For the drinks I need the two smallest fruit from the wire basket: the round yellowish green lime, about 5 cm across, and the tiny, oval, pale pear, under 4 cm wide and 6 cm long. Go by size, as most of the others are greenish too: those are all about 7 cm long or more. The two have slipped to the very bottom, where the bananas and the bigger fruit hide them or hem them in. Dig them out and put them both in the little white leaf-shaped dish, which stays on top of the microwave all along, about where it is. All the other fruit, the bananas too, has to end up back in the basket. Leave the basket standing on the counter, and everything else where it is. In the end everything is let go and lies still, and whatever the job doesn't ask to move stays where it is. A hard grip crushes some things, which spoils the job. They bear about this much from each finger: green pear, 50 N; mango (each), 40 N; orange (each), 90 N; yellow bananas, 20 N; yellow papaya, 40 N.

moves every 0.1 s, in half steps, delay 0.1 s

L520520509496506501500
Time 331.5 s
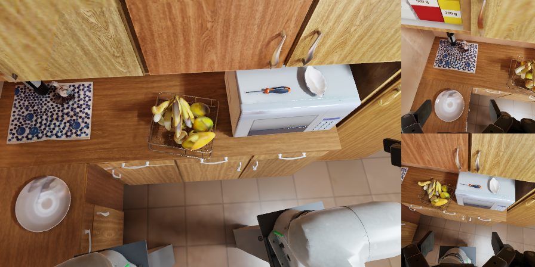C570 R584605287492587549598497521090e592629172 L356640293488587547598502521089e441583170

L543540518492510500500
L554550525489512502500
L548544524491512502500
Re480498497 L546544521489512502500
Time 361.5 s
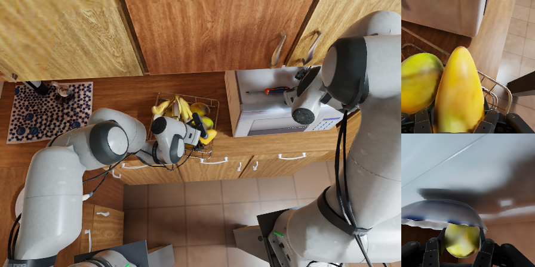C570 R618738404542550576414496550052e580597314 L501807355544588515537498407066e428661299

L499504494
L499504494
L499504494
L499504494
R500500500500500500514 L499504494498500500512
R500500500500500500509 L499504494498500500512
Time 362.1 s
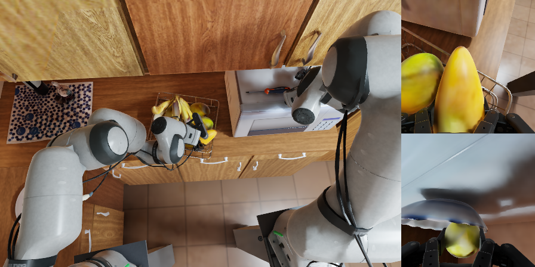C570 R618738404542550576414496550052e580597314 L501807355544588515537498407066e428661299

R500500500500500500509 L499504496498500500511
L499504496500500500508
L500500500
hold
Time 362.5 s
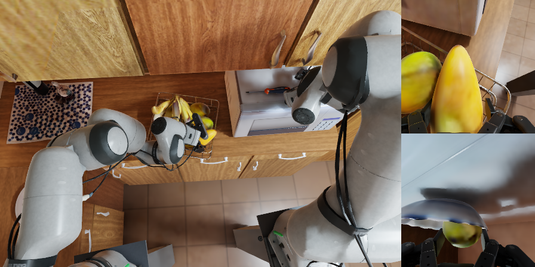C570 R618738404542550576414496550061e580597314 L501808354544588515537497407078e428661299

hold
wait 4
R495484486 L498480500
R488466472 L496460499498498500500
R476444447499502496500 L490428498496494501500
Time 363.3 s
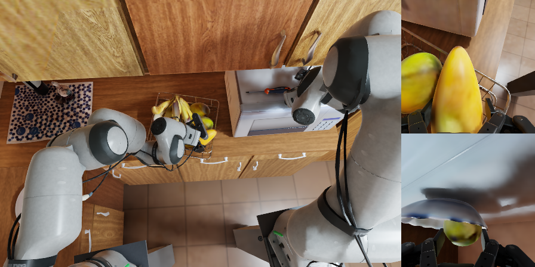C570 R618736402542550576414496550061e579595312 L501806355544588515537498407078e428659299

R467436432496502493500 L486412497495492503500
R463452430492504492500 L486412499495488505500
R470468435490504491500 L486424499492486506500
R475480441488504491500 L485432501492484506500
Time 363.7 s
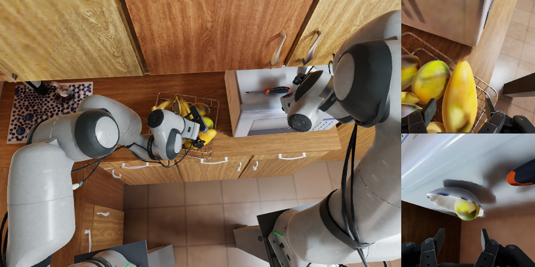C570 R611726390545552573414502551061e576583301 L499789354542589515543495410078e428642300

R470488437484504490500 L485438503492480508500
R466492434482504490500 L483440504491478510500
R466498436480504489500 L485446505491476510500
R462500442480504491500 L486452509491476510500
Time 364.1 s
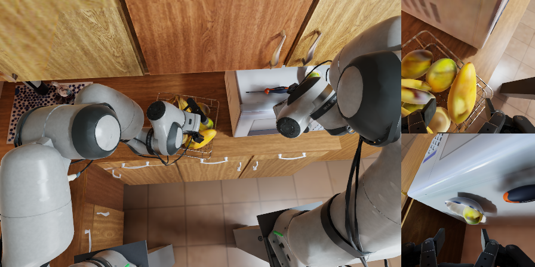C570 R605724376550557565416514552061e574578293 L496777355535592515556492417078e434627297

R455500446479504495500 L479460509494474509500
R451500447480502497500 L481464512496474509500
R448502453479500501500 L483468510498474510500
R442504458478500505500 L481470512498474508500
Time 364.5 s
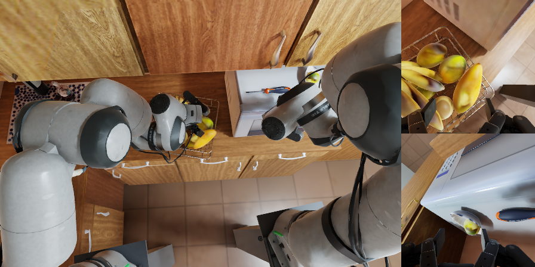C570 R595725365553564555417525550061e571575287 L493768357527595517571493430078e442616292

R438502465477498509500 L480472516500474508500
R438504467479498511500 L475478517503474507500
R437504471480498514500 L477480517504474507500
R434502476480498514500 L480482516505474505500
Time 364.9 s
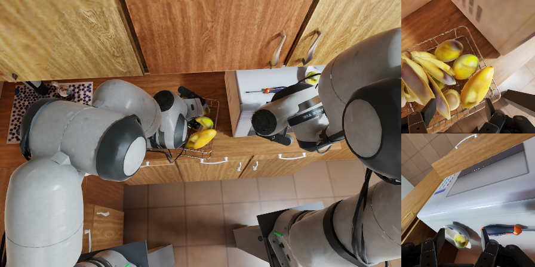C570 R582726357547576545414526545061e570572282 L489763360518596522583497444078e450611288

R431506478482496516500 L475484519507474506500
R431508479481496518500 L476484521507476506500
R433510480481496518500 L476486521509474504500
R434514484481496520500 L478492522510474502500
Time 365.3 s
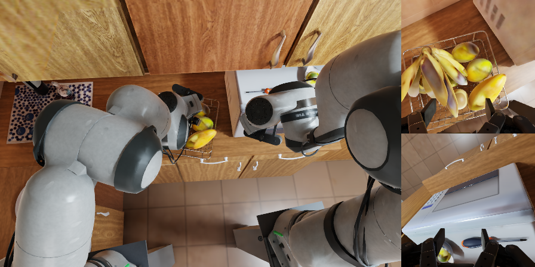C570 R567728353535587535410521539061e570572280 L484761363510595529592502460078e458610284

R431516488485496521500 L476496523510474502500
R433520488485496521500 L476500525508474502500
R432524490485496521500 L478506532508474500500
R430526492485496521500 L482512533506474499500
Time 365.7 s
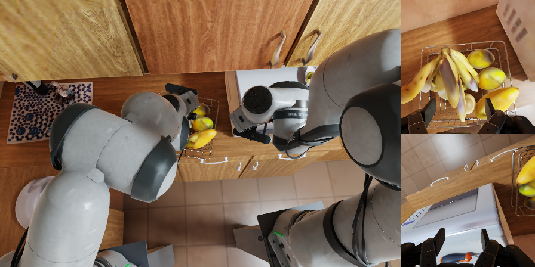C570 R553731350521594526406511534061e569573282 L479760368503593536598505479078e464612282

R434528493486494523500 L478518534506474499500
R439528496489494522500 L483522535505476497500
R451526499491496519500 L489526530503480495500
R459522500493498513500 L487528530501484496500
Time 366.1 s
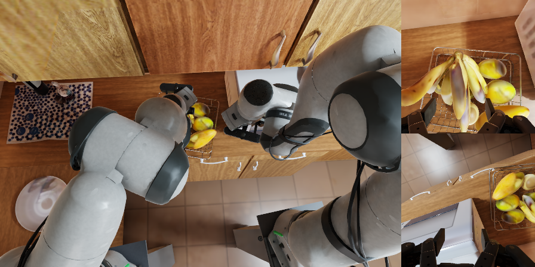C570 R540736348504598518404499529061e568576288 L474764373498592539600504496078e468618282

R465518500495498511500 L492522525501488496500
R473514500496498509500 L500514518500490498500
R482512500496498507500 L499510514500492498500
R490508500 L498506510
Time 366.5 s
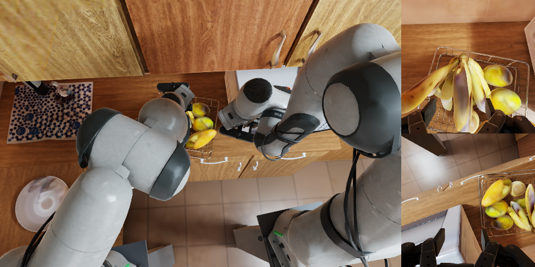C570 R533739348497599515404493528061e568579293 L472768377496592539600502505078e469623284

R496504501 L500506510500496498500
L498510510499494498500
L499514512499494498500
L501512515
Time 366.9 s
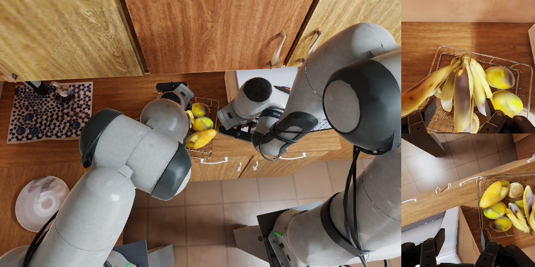C570 R532740348496599514404492528061e568579294 L472770378496592539600501508078e469625285

L499510514500496498500
L500506510
L501504506
L503500503
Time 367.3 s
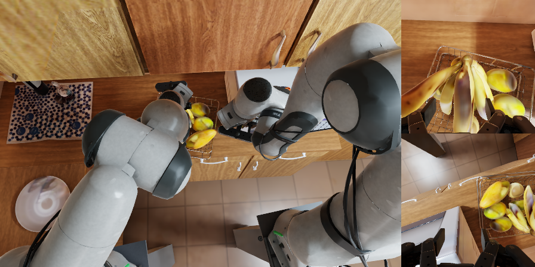C570 R532740348496599514404492528061e568579294 L471772380496592538599500510078e469627286

L503500503
L503500503
L503500503
hold
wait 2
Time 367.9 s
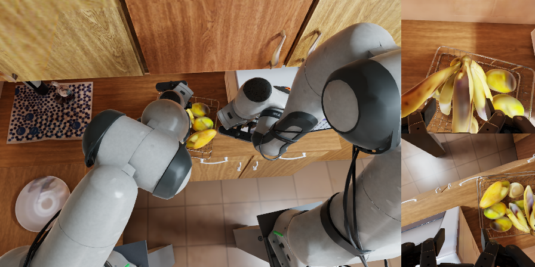C570 R532740348496599514404492528061e568580295 L472772380496592538599500510078e469628286

hold
L498514510500500500468
L497528520500500500468
L496536524500500498470
L497530520500500498481
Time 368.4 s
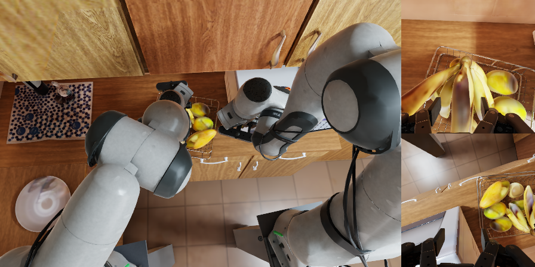C570 R532740348496599514404492528061e568580295 L471775382496592538599500510060e469631287

L499520514500500498491
L502510509
L503512505
L501512506
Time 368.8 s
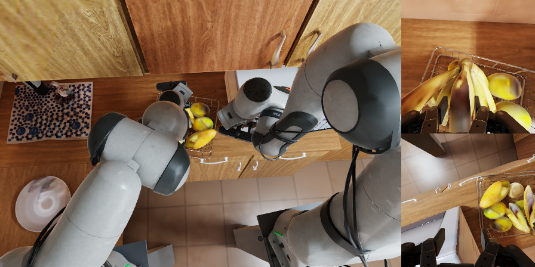C570 R532740348496599514404492528061e568580295 L471779385497592539599499510046e468636288

L498514508
L498514510
L498512508
L499512506
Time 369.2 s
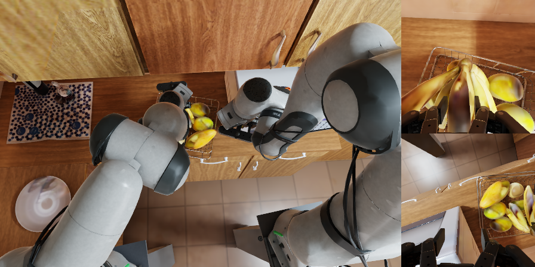C570 R532740348496599514404492528061e568580295 L471782386497592539599499510046e468639289

L499506504
hold
hold
hold
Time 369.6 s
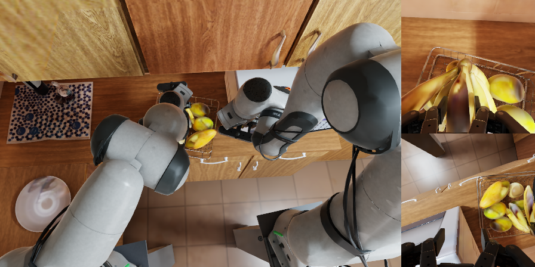C570 R532740348496599514404492528061e568580295 L471783386497592539599499510046e467641289

hold
L498500500498500500485
L500500500498500500485
L500498500500500500487
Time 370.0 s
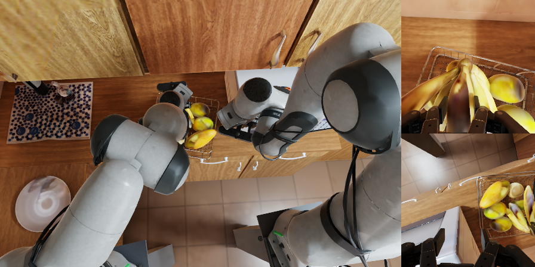C570 R532740348496599514404492528061e568580295 L471783386497592538599499510039e467641289

hold
hold
hold
hold
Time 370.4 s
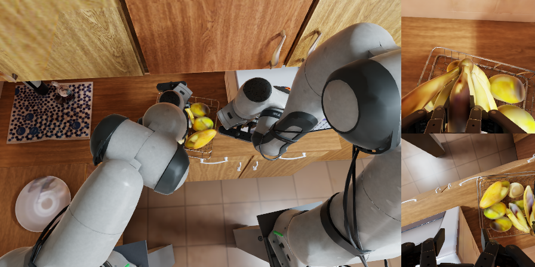C570 R532740348496599514404492528061e568580295 L471783386497592538599499510031e467640289

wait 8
L500500500500500500495
L500500500500500500495
L500500500500500500495
hold
hold
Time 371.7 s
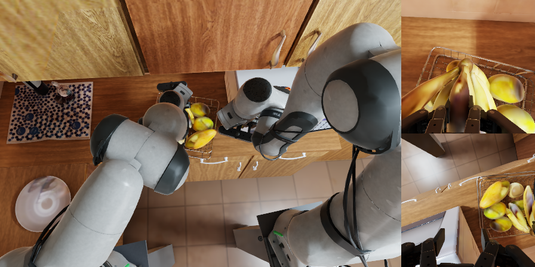C570 R532740348496599514404492528061e568580295 L471783386497592538599499510027e467640289

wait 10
L500500502500500500508
L500500502500500500508
L500500500500500500507
hold
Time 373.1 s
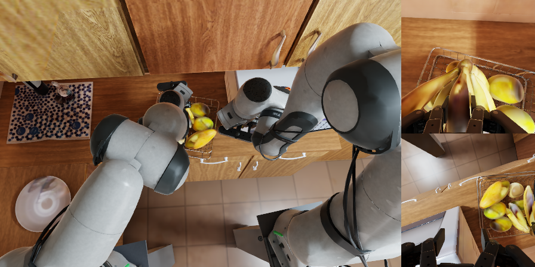C570 R532740348496599514404492528061e568580295 L471783387497592538599499510035e467640289

hold
hold
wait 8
L500500500500500500493
L500500500500500500493
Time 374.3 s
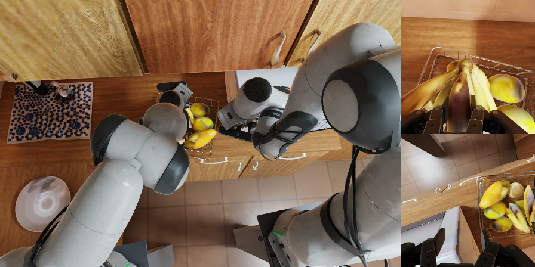C570 R532740348496599514404492528061e568580295 L471783386497592538599499510034e467640289

L500500500500500500495
hold
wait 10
L502500500500500500506
L500500500500500500506
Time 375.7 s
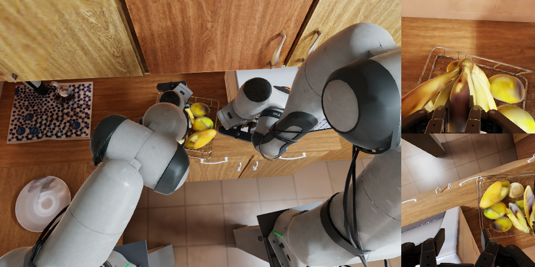C570 R532740348496599514404492528061e568580295 L471783386497592538599499510029e467640289

L500500500500500500505
hold
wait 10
L500500500500500500493
L500500500500500500493
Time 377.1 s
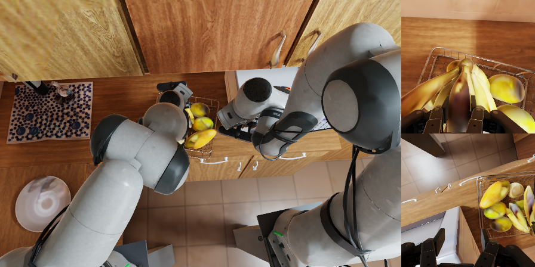C570 R532740348496599514404492528061e568580295 L471783386497592538599499510034e467640289

L500500500500500500494
hold
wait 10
L501488496
L502474492
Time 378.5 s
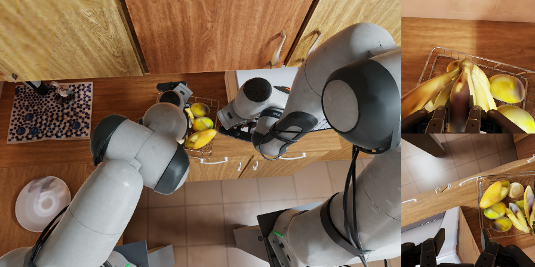C570 R532740348496599514404492528061e568580295 L471783386497592538599499510028e467640289

L499456485
L499442485
L492430482
L483428475
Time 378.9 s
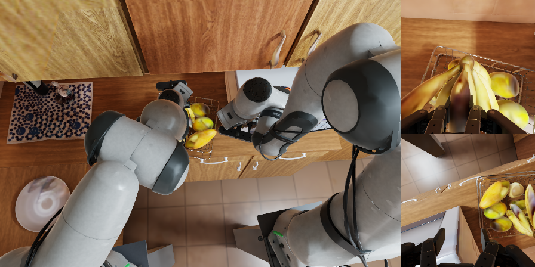C570 R532740348496599514404492528061e568580295 L471776383497593538599499510028e467632288

L483432475
L467446476
L448458475
L438462475504500501500
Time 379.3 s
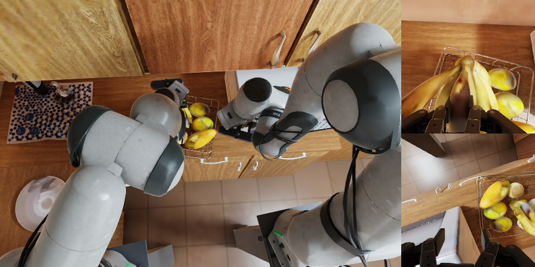C570 R532740348496599514404492528061e568580295 L467765377497593538599499510028e464620286

L434468482
L439476490
L430486492
R472512506500500510500 L423486494
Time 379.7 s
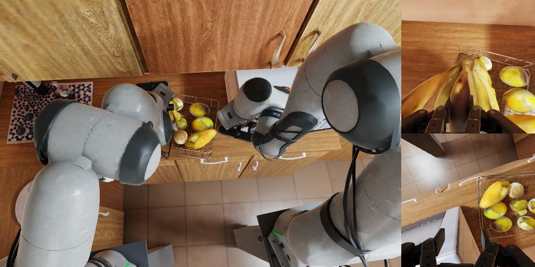C570 R532740348496599514404492528061e568580295 L453762373496592538599500511028e453613288

R444526511499498520500 L428484493
R431536514496496524500 L432484492
R438536520500494518500 L430488492
R439528525503496515500 L428488493
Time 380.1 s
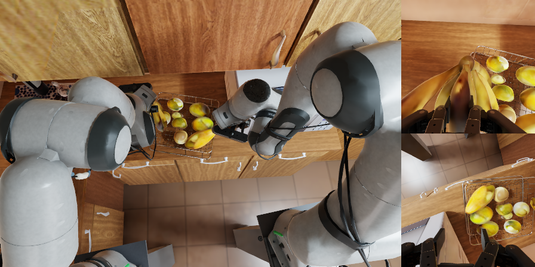C570 R522745350483598513406480526061e566586303 L438761371496592538599500511028e440611290

R437530522505496514500 L427488495
R436532526506496510500 L429488496
R445532534509496506500 L429488496
R447530533509498504500 L435490495
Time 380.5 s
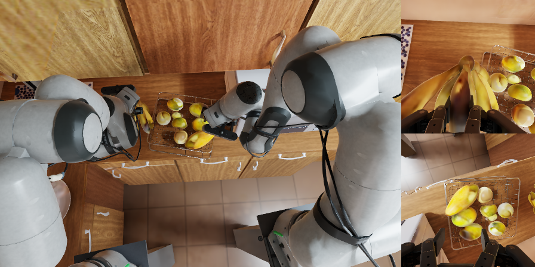C570 R509751355474595515407471522061e558595309 L423761369496592538599500511028e427610291

R466520521505500503500 L457490498
R477516519506500501500 L483490502
R483512521506498499500 L497490505
R473514520506498499500 L493490504
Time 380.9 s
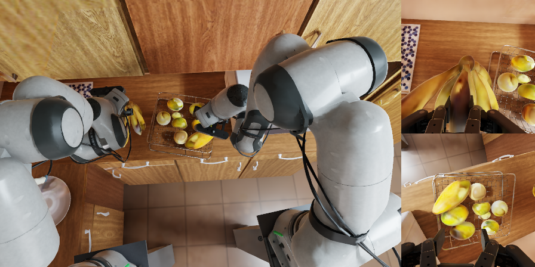C570 R503756359473594519407469520061e548601311 L416761368497592538599499510028e420609290

R474514512504500499500 L487490503
R488508516 L489490504
R491506512504500499500 L493490503
R487506509 L493490503
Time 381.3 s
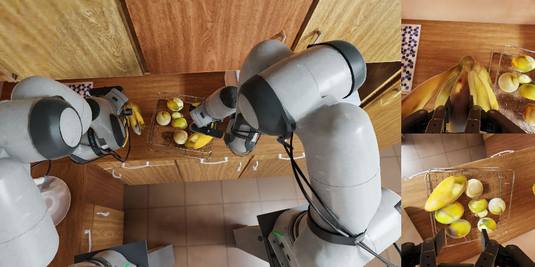C570 R498758362473594522407469518061e542604310 L415761368497592538599499510028e419609290

R487506509 L491490504
R489506510502498500500 L493490504
R491506510 L493490504
R493504504 L495490505
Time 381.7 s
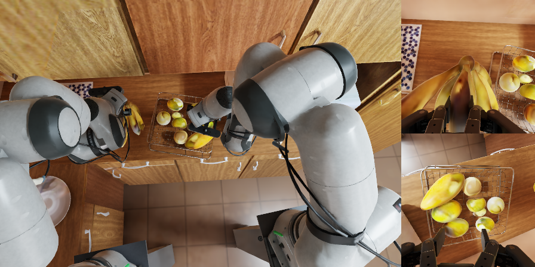C570 R496760364474594523406469517061e540606310 L414761368497592538599499510028e419609290

R496500501 L495490505
L497490503
L497490503
L498492501
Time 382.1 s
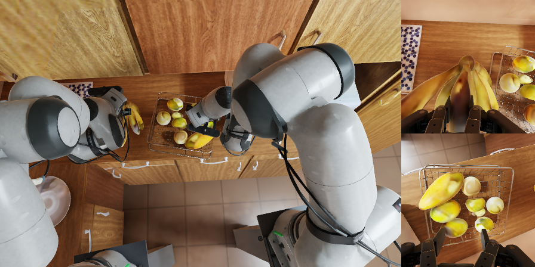C570 R496760364473594523406469517061e540606310 L414760368497592539599499510028e418609290

L498496500
hold
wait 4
R481516518507500497507e462522489
R461530536513500497507e432544482
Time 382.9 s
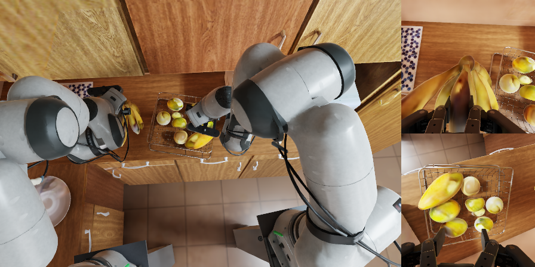C570 R495760365474593524406469517063e537609309 L413759368497592539599499510028e418609290

R442542546517500496506
R450550539511500496500
R465548543509500496500
R469550546507500497500
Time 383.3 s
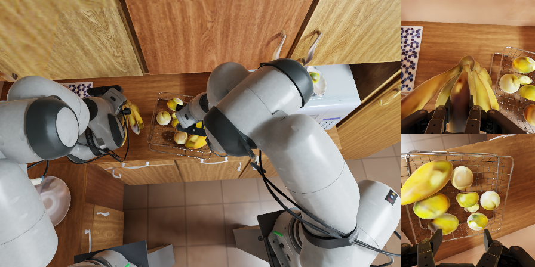C570 R486768372476592531405471514068e526618307 L413759368497592539599499510028e418609290

R465558537503498497500
R466562531
R471562536499498498500
R476564533497496497500
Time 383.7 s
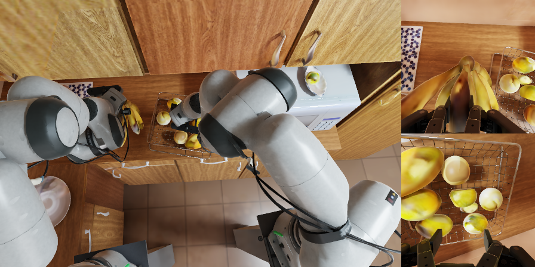C570 R480779379478592533405473513068e524630310 L413759368497592539599499510028e418608290

R475568527493496496500
R478560524495498497500
R485540519496498499500
R487534509496498499500
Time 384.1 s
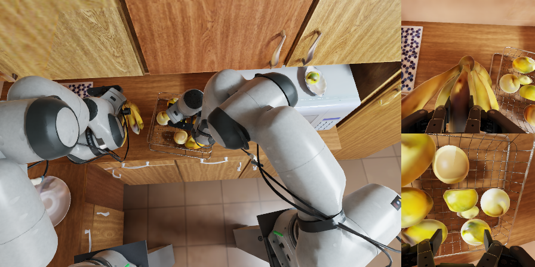C570 R476791384480594529404476513068e530642316 L413759368497592539599499510028e418608290

R490532508494498499500
R493532513
R494530509498498500500
R493522504
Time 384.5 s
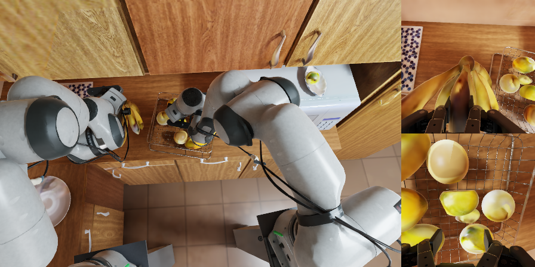C570 R475797385481595526404477513068e533649319 L413759368496592539599499510028e418608290

R493518504498498500500
R496516507
R497518505496498499500
R495518505
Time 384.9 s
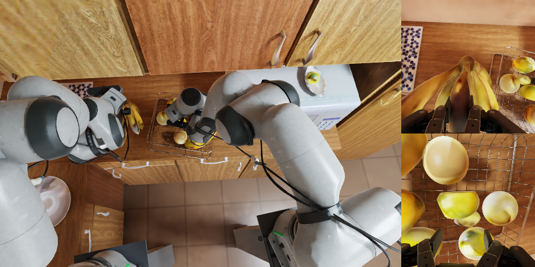C570 R474800386481595524403477512068e535653320 L413759368496592539599499510028e418608290

R495514503
R500510502
R500506500
hold
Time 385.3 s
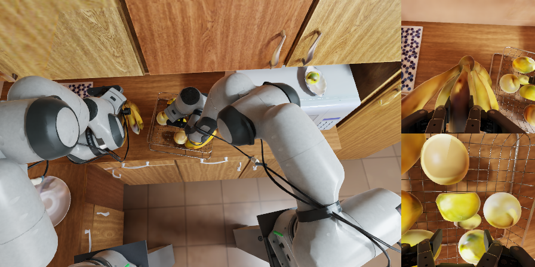C570 R474802387481596523403478513068e536655320 L413759368496592539599499510028e418608290

hold
hold
hold
hold
hold
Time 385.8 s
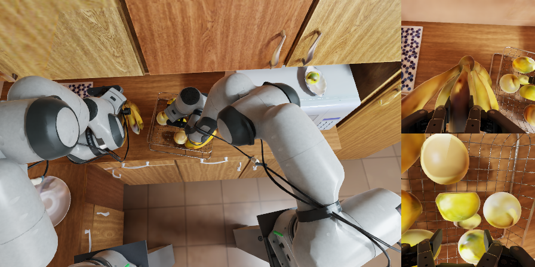C570 R474803387481595523403478512068e536655320 L413759368496592539599499510028e418608290

hold
hold
R493524504
R487542509498500501500
R485548511
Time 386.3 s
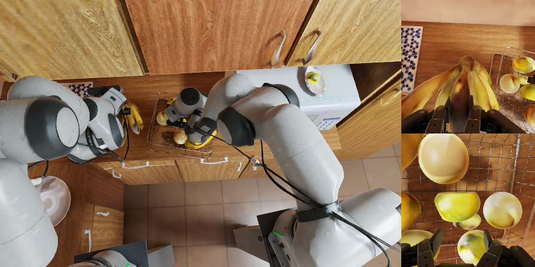C570 R473805387481595523403478512068e536658320 L413759368496592539599499510028e418608290

R489536512
R491524510
R489522504
R493518504
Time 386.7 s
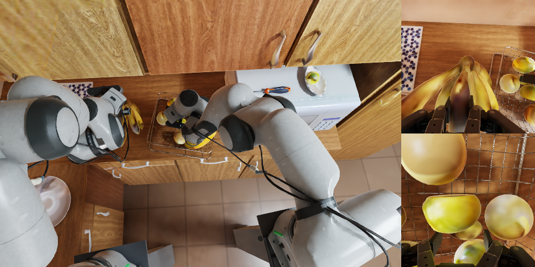C570 R471812389480595522403477512068e538669318 L413759368496592539599499510028e418608290

R495514503
R494514501
R496516501
R494516499
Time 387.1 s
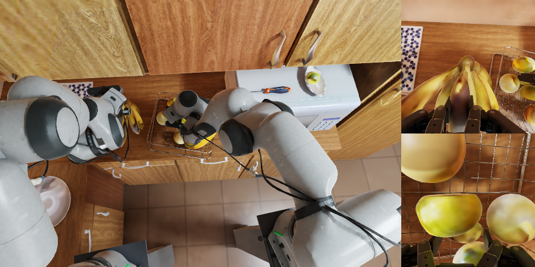C570 R471815390481595523403477512068e539673317 L413759368496592539599499510028e418608290

R492512498
R492508498
R496504499
R499504498
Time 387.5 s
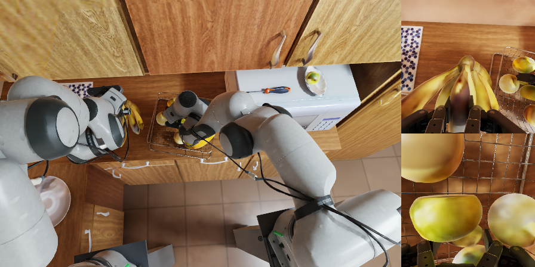C570 R470817391481595523403477512069e539677316 L413759368496592539599499510028e418608290

R499504496
R499504496
R499504496
R499504496
R499504496
R499504496
R499504496498498500460
R499504496498498500460
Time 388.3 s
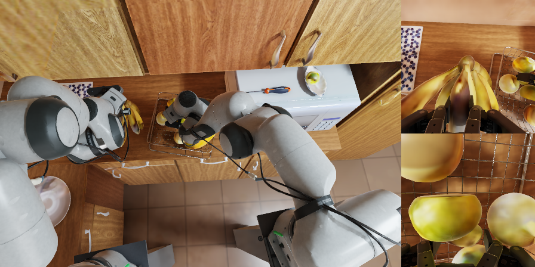C570 R470817391480595523403477512066e539677316 L413759368496592539599499510028e418608290

R500500500500500500500
R500500500500500500511
R500500500500500500513
R500500498500500500513
